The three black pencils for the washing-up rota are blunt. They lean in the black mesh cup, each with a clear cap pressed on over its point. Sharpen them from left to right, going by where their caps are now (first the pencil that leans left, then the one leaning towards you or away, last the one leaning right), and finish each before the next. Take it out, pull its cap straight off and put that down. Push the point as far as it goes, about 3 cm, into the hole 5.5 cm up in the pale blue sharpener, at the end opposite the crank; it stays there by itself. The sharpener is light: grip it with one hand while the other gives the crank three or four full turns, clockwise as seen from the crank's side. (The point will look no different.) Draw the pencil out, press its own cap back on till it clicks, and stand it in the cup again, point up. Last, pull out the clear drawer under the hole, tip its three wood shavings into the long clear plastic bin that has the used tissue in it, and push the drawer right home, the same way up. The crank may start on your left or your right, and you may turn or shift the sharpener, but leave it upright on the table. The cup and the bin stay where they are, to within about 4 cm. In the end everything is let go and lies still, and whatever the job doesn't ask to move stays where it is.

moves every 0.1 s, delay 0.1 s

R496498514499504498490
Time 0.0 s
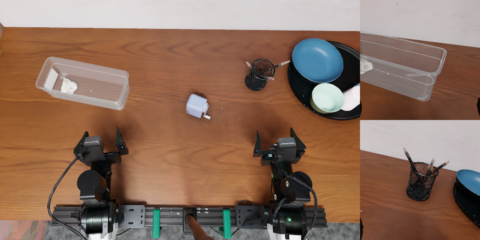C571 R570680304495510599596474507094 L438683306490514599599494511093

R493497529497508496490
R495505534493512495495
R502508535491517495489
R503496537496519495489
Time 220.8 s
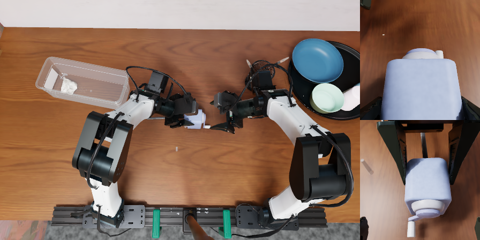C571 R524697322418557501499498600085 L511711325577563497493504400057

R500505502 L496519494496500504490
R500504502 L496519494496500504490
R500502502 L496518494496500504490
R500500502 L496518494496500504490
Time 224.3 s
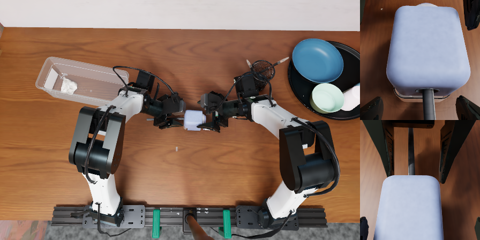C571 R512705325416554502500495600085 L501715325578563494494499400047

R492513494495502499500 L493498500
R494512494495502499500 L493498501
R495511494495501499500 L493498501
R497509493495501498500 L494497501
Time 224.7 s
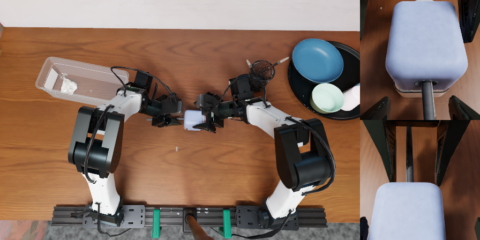C571 R510707325416554503501496600085 L500715325578563494492499400047

R499507494495501498500 L494496501499499498500
R500505495497500499500 L497497501501499499500
R500505496499500499500 L500499503503500500500
R500505495 L500499502
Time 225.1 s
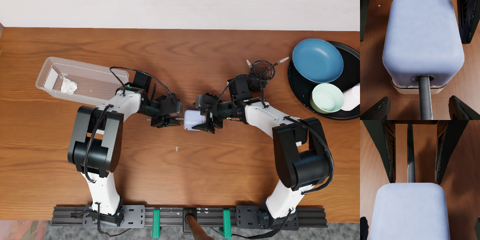C571 R510708325416554502501497600085 L499716324578562493492498400047

R500505495 L500498503
R500505494 L499498502
R500505495 L499498503
R500505495 L499498502
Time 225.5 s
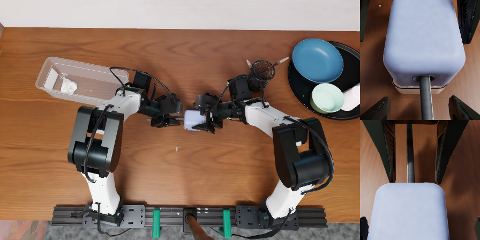C571 R510708325416554502501497600085 L499716325578562493492499400047

R500503496 L499498502
R500503496 L498498502
R500503496 L499498502
R500503496 L499498502
R500503496 L499498502
R500503497 L499498502
R500502498 L498498502
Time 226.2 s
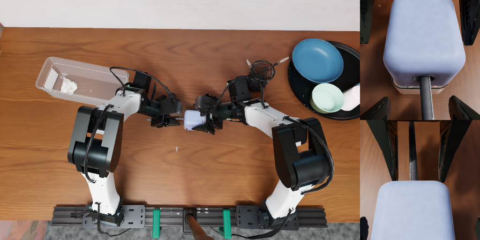C571 R510709324416555502500498600085 L499716325578562494492499400047

L498498502
L499498502
L499498502
L498498502
L499498502
L499498502
L499498502
L499498502
L499498502
L499498501
L499498501
L499498501
L499497501
L500499501
R500502500 L500500500
R500502500500500500460 L500500500500500500460
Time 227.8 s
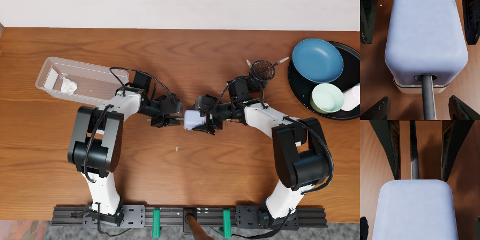C571 R510709324416555502501498600085 L499716325578563494492500400047

R500501500500500500460 L500499500499500500460
R500500501500500500460 L500499500500500500476
R500500501500500500460 L500499500500500500492
R500500501500499500460 L500499500500500500493
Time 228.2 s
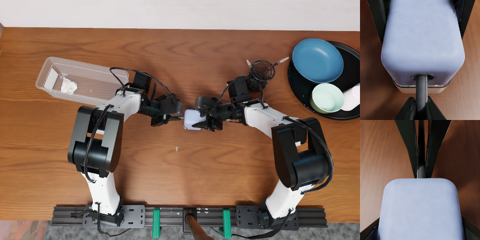C571 R510710324416555501501498600057 L499716325578563494492500400008

R500500501500499500460 L500499500500500500493
hold
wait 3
R500499502 L491499501
L482499502
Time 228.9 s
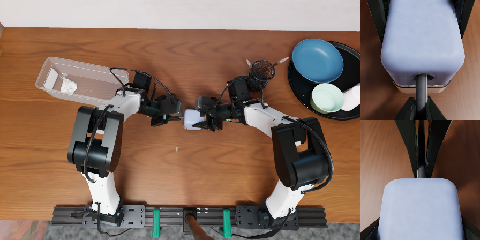C571 R510710324416555501500498600057 L499716325578563494492500400008

L478499503
R501500504 L476499506
R502500504 L479499508503500500493
R502500504 L488498508504501500493
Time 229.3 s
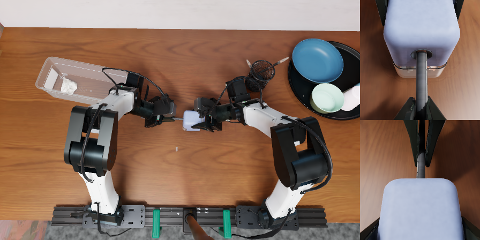C571 R509710323416554499498499600057 L492716324577563493493497400008

R502500504 L491498509504501499493
R502500504 L491498508
R502500504 L489499508
R502500504 L489499508
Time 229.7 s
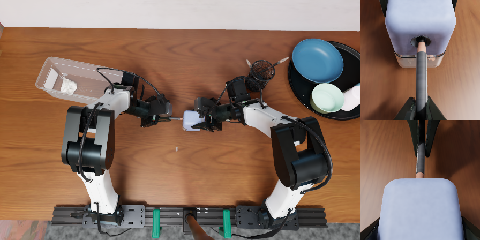C571 R509710323416554499498499600057 L489716324577563494492499400008

R502500504 L490499508
R502500504 L491499508
R501500504 L494499507
R501500504 L496499507
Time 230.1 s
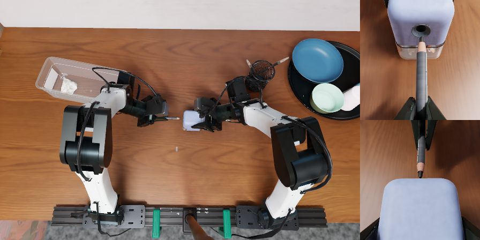C571 R509710323416554499498499600057 L487716324577563494492500400008

R502500503 L497499506
R502500503 L498499507
R502500502 L498499507
R501500502 L498499507
